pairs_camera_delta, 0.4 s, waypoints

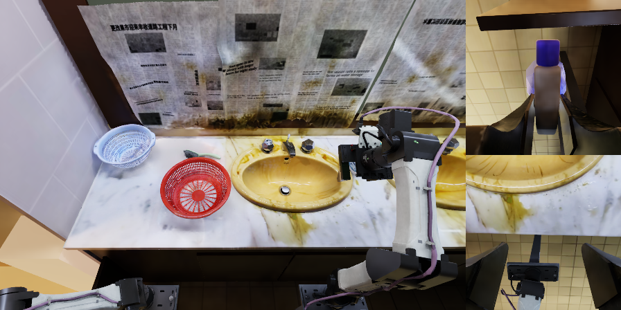R 374 68 709, -3 20 98, 100 -1 3, 87. L -537 669 821, -24 62 75, 3 -76 64, 28. Camera 888, 1 -65 -76

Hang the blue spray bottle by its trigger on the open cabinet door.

R: position x=+0 y=+0 z=+0 | L: position x=-19 y=+18 z=+11 rotation rx=+0.0 ry=-3.2 rz=-0.3 grip=-28
